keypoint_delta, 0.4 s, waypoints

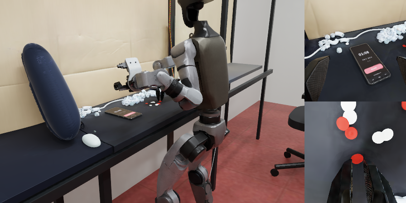R 40 387 1330, 1 100 -1, -88 1 47, 11. L -102 234 1010, -46 29 84, 87 -2 49, 82. Camera 404, 0 29 96, 100 1 0

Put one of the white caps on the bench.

R500500501511500495489500507 L500500500
